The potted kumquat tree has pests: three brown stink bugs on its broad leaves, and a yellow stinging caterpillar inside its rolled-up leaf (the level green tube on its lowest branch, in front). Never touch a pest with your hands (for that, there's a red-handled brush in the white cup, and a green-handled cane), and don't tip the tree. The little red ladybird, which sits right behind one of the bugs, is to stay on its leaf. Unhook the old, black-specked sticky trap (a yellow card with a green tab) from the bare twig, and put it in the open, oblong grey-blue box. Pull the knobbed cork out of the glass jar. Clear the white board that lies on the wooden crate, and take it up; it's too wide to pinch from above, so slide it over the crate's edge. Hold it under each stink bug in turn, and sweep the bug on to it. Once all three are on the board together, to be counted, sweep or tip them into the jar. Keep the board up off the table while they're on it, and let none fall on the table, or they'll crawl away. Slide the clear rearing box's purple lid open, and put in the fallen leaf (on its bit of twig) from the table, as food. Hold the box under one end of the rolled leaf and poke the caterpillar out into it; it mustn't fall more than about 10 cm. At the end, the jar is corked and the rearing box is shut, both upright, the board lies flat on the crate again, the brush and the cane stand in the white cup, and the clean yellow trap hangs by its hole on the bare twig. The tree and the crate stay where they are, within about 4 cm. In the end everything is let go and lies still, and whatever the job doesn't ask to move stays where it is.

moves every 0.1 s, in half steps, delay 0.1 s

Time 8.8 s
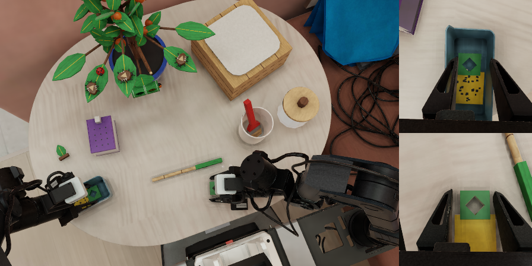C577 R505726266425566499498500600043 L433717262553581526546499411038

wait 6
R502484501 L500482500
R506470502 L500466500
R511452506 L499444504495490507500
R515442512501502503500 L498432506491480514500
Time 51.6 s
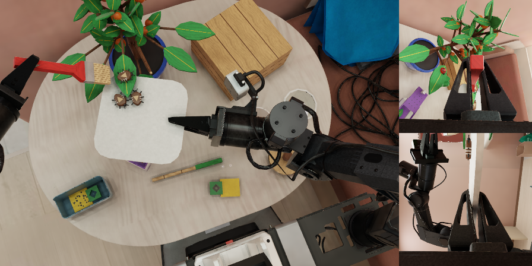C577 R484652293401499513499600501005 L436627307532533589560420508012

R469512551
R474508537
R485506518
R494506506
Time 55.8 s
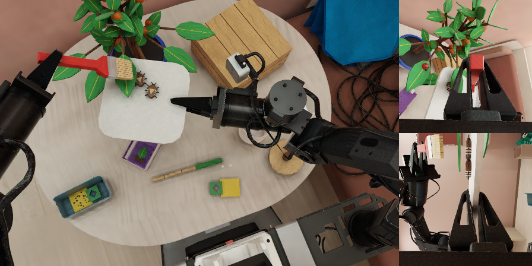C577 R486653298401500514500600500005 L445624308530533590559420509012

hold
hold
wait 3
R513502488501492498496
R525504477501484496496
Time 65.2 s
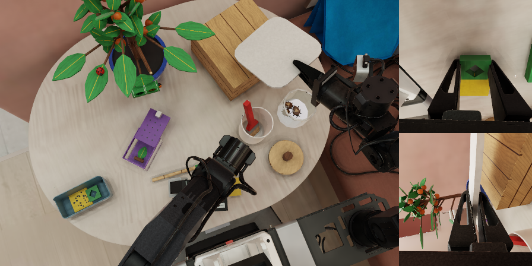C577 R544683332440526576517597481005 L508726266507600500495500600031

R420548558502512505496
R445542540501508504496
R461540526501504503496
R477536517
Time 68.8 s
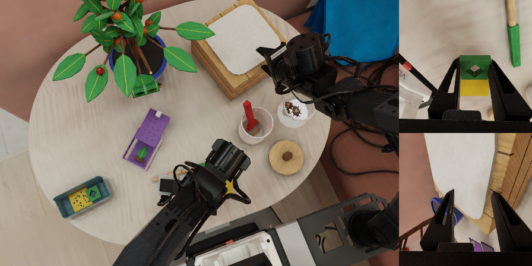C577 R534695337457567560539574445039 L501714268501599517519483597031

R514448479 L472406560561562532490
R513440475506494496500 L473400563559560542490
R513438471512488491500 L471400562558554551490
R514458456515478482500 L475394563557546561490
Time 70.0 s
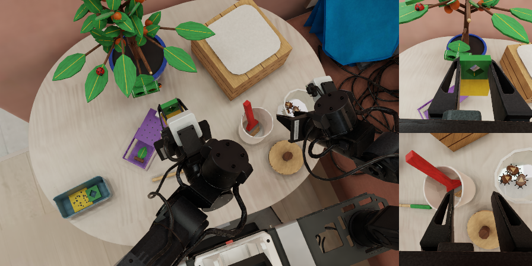C577 R548696299459579545589523540039 L483660302459527587590502543031

R533544403518422462500 L470490553
R525530430513444475500 L475492540
R515518452507464486500 L484492526
R506508477505482493500 L491490518
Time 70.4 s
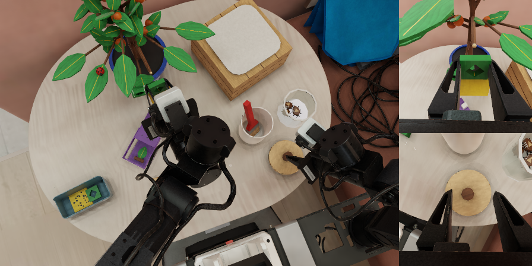C577 R553703285459584536567501574043 L478660310457527586590501544031

R501502490 L492490516
R501500496 L495490509
L497490501
L501490498
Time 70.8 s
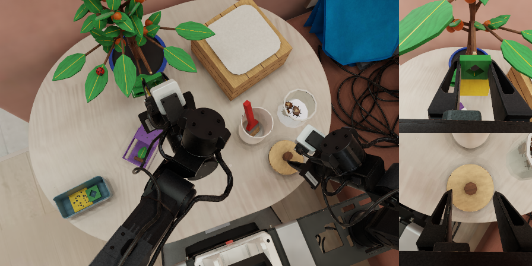C577 R553703284458584536565500576043 L477660312457527586590501544031

L501490498
L501490498
L501490498
L501492498
L500496500
L500496500
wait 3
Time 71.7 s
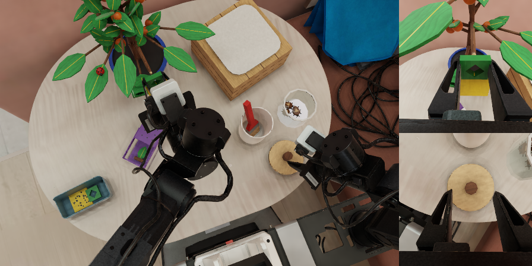C577 R553703283458584536565500576043 L477660312457526587590501544031

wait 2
R497514501 L499498504
R494526504 L497498508
R491548507 L493500513
R488564510 L490506516501500503490
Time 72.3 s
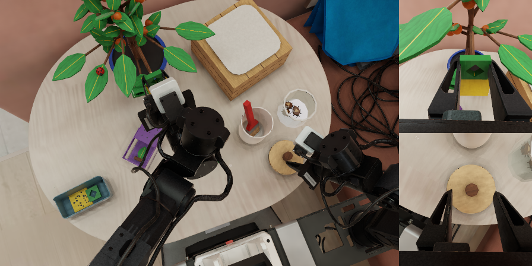C577 R551707284457582537564500576043 L477658313458526587590499544031

R491564507 L489510517
R494552504 L489516517503498503490
R496538505 L489518519507498505490
R496532505 L489520519511498506490
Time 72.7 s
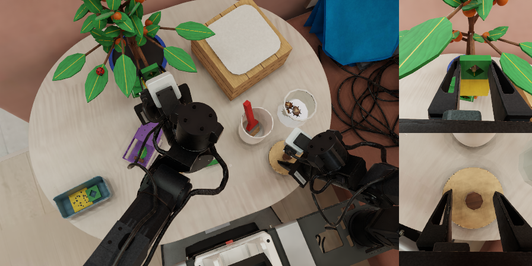C577 R550717286458583536564500577043 L475658317458521588590500544031

R499522504499500497464 L489520517514498509490
R499514502499500497464 L485522518514498509490
R499504504500500500478 L485526514506498506490
R499502502500502500488 L487528508
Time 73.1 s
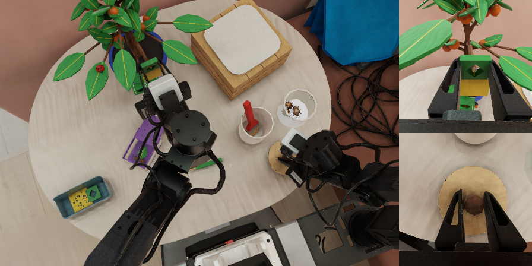C577 R549719286458584535564500577021 L475658319458510590591499542031

R501502503500502500488 L492520504495496502490
R501502503500500500488 L496504501
L496502499
hold
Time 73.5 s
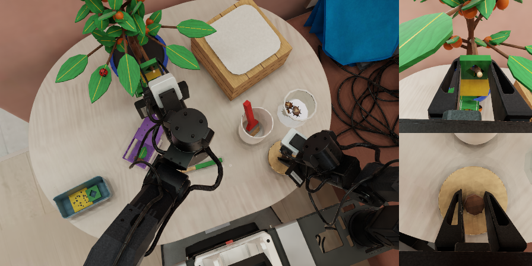C577 R549719286458583536564499577021 L474661320457511590590501543031

hold
R502486501 L501502503500500500514
R504470501 L503502503500500500514
R507438505 L508502496500500500510
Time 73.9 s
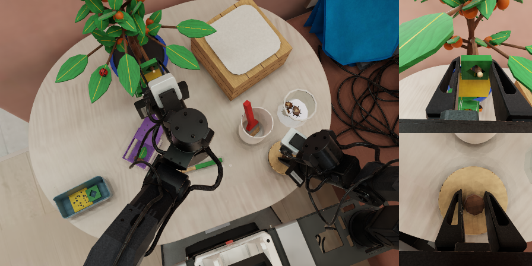C577 R551718285460585534564499577021 L474661320457511590590501543043

R504408512502502505490 L511500487
R509398529506508506490 L517502476
R516404540506512506490 L525502466
R519424549507516505490 L532502452498504499500
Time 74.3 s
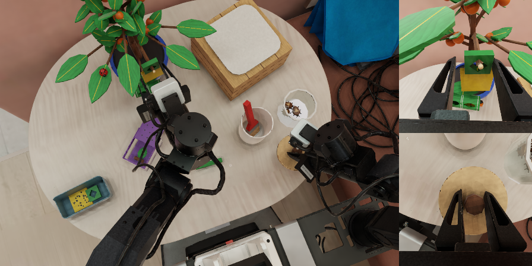C577 R553703289461585535567500574021 L475662316456511589590502545044

R520438558507520505490 L535504443496506501500
R516460569503522503490 L526520450487516508500
R510476578503524503490 L513532462480524514500
R508492586502526501490 L491562465465538519512
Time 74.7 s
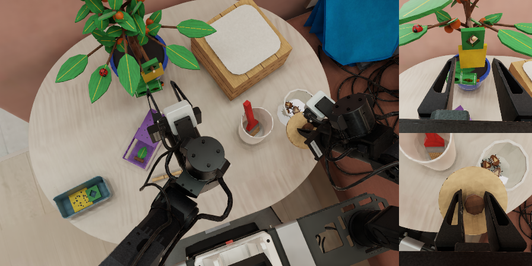C577 R556695302465583543577499564021 L480665307463516591593509536044

R504500589502526501490 L475586463453548524512
R501504568502518501490 L448600456451550519516
R500510540500512500490 L437606452450552510511
R500514519500506500490 L427602442453546500515
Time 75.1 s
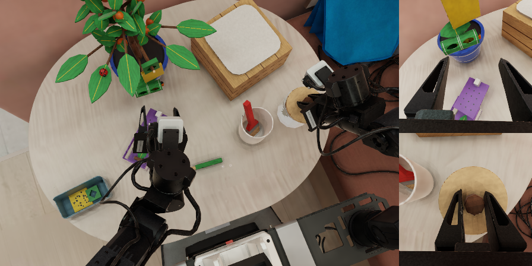C577 R557697314472584547585499553021 L475683299497544590596526491065

R499516510 L425594437457542491510
R501518504 L429584430464534483506
R503518499 L431578426466526475500
R500514500 L451556440475518480500
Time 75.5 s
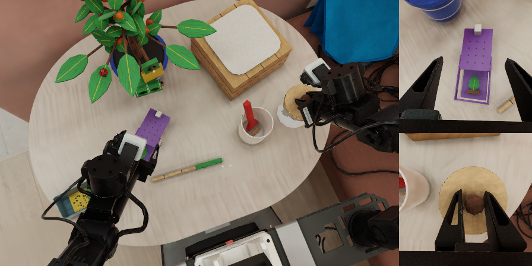C577 R557700316472583548586500552021 L463700286527564572591508458075

R500514500 L465536460483506488500
R500514500 L490516480494504494500
R500512500 L496508492
R500510500 L501502496
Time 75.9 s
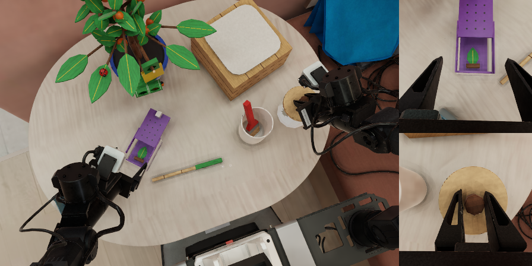C577 R557703316472583548586499551021 L458705281532567567590501456076

R500510500
R500504500
hold
hold
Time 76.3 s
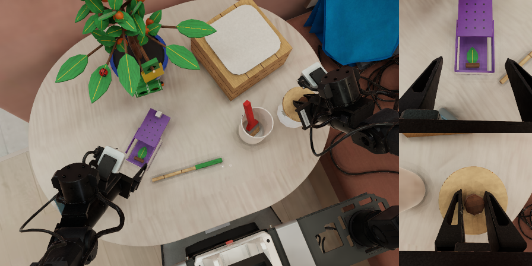C577 R557704316472583548586499551021 L458705281533567567590500456076

hold
R500500500500500500521 L503512503506500496500
R500500500500500500521 L506526508512502491500
R501484496500500500515 L507544509514500490500
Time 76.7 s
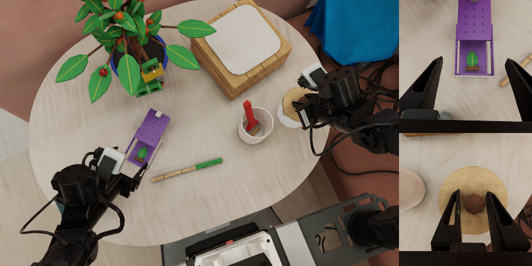C577 R557704316472583548586499551038 L459705283535561571589502454076

R504468495 L506554508514498490500
R499446496503502503500 L507554509509500493500
R496430494502504505500 L507552509504500495500
R481436489498510512500 L507542511
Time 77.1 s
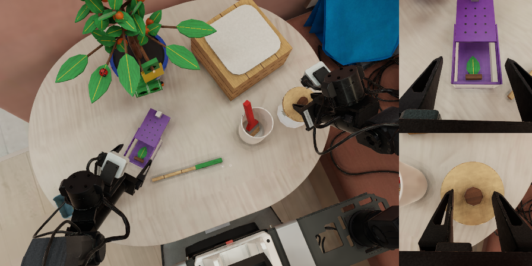C577 R558698314473584547587500550041 L460714286538553576589501455076

R467444484493516519500 L508536507
R444460472482528527500 L507522505499500497470
R428468464472540537500 L506512502499500497470
R412480454464546536494 L504506501500500500483
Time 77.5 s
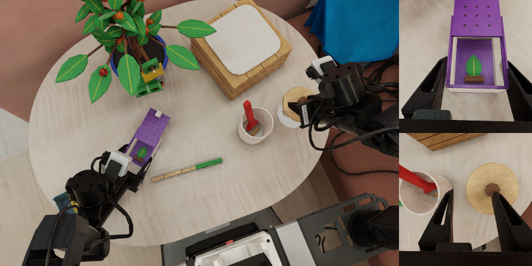C577 R549690309467584543594524526041 L461718287539552576589500455060

R408490448456550533494 L502506501498500499487
R406506443455552526492 L503506499498500499487
R409516440455554520495 L503504499498500499487
R410530438455558512494 L503506499
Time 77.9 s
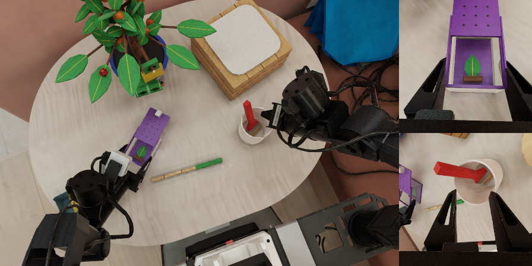C577 R532690298464589529586544473032 L461718287539552576589500455060

R412540437459560509500 L503504499
R413552435464562504495 L503504499
R417562434468564499500 L503504499
R420568438475562498500 L503504499
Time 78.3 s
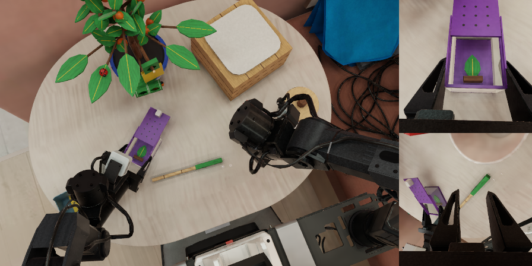C577 R515699287471593521556534424026 L461718287539552576589500455060

R427572442482558498500 L501504498
R448554456490540499500
R466538471497522497500
R481514487500510500500
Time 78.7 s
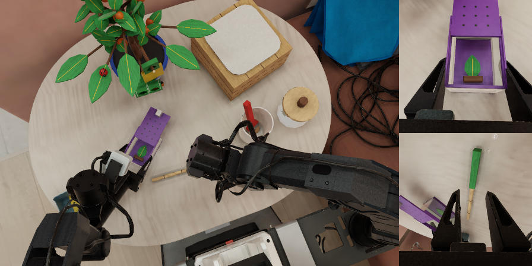C577 R505711278479596521528526408026 L461718287539552576589500455060

R491502495
R497496497
R497494497
R496494499
R496494499
R497496497
R498496499
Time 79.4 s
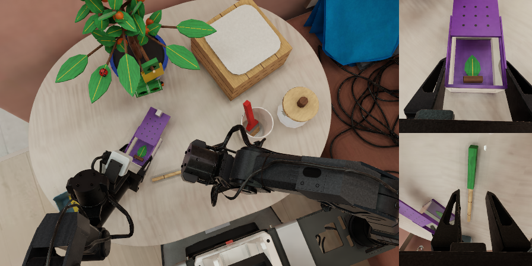C577 R504711278480596521527526407026 L461718287539552576589500455060

R498498499
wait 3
R497510503 L500490500
R494522504 L499476502
R492542510 L497450508502492501490
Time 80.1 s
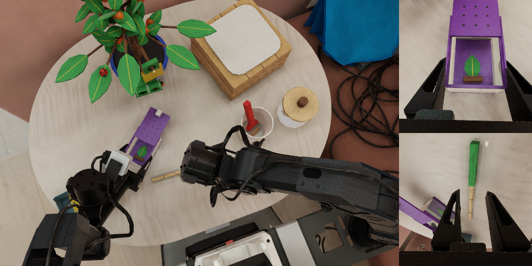C577 R503711278477595522526527408026 L461718287539554575589499455060

R492562512 L494422517508486501490
R496562511 L490412535516470502490
R499552510 L488408551527456503490
R500538506 L492416552528452504490
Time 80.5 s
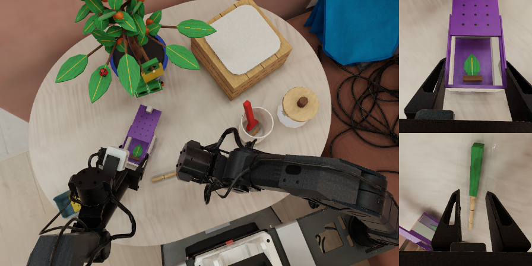C577 R500721280478595522527527408026 L458711289520557580597499476060

R500532506 L495422549527450503490
R502522505 L500430542523464500490
R505512504 L504438536522478499490
R503508503499502497474 L499448525518488498490
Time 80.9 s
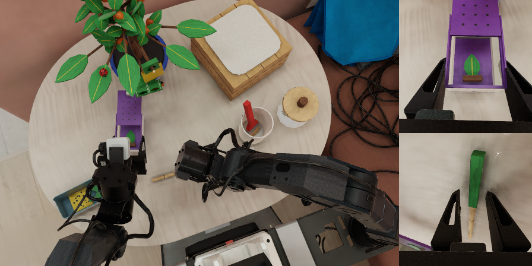C577 R500724280478595522527527408026 L457706294495552585600503504060

R503508503499502497474 L502456518516496497490
R504508501499500497487 L502462513513498498490
R506510502 L500462513515498499490
R506508502 L499462515515500499490
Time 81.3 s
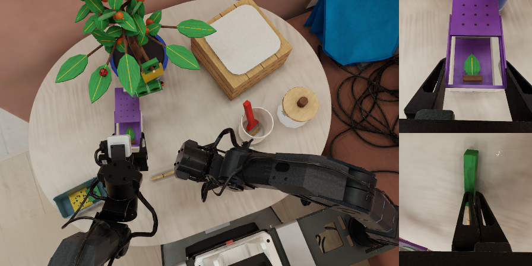C577 R499724280478595522527527408000 L457705295493551586600503506060

R506508502 L499462515513500498490
R506508502 L499472508510500497490
R506508502 L500480506507500498490
R506508502 L499490504
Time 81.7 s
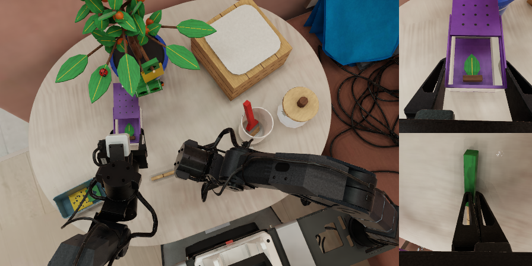C577 R499724280478595521527527408000 L457701296494547588600502506060

R504508501 L499496502
R504506501
R504506499
R504506501
R504506501
R504506501
R504506501
R504506501
R504506499
R504506501
R502492501499500497514
R497480501499500497512
